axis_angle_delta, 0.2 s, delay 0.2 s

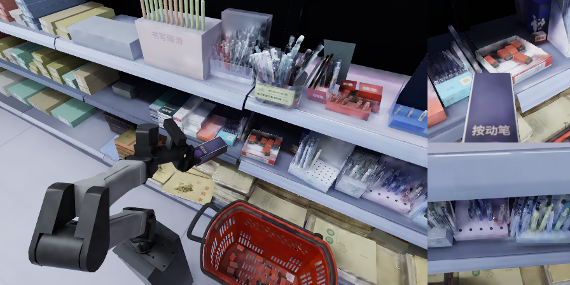R 341 -313 811, 76 -3 -65, -2 -100 2, 73. L 287 323 676, 86 -37 -35, -42 -90 -7, 43. Camera -102 -9 1287, 57 37 -73, 53 -85 -1

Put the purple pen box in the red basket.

right position: 0.0 0.0 0.0
left position: -5.1 -5.7 -4.5; rotation: 0.07 0.51 -0.86 16.4; gripper: 3.2
